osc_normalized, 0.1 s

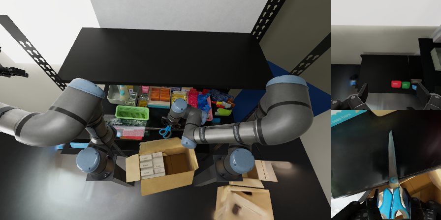R 260 -26 53, 5 14 -99, -37 -92 -15, 46. L 377 765 414, 48 0 -88, 0 -100 0, 88. Camera -174 17 1015, 51 -2 -86, 0 -100 2

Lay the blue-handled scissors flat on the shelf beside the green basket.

[0.023, 0.010, 0.004, -0.012, -0.020, 0.119, 0.81, 0.000, 0.000, 0.000, 0.000, 0.000, 0.000, -1.00]
